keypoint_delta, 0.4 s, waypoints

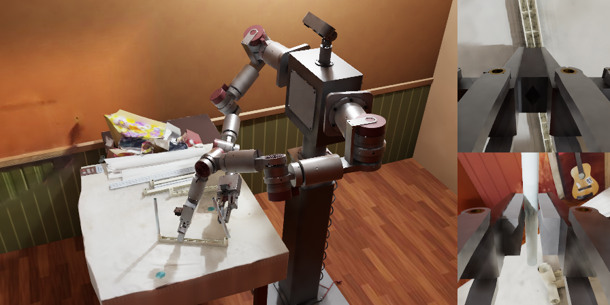R -19 1201 1331, -13 18 -98, -93 31 18, 11. L -177 1289 1329, -27 96 7, 28 1 96, 0. Camera 1321, 0 56 83, 100 0 0

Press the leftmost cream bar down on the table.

R500501502489503501509496497 L500500500500500500500500500
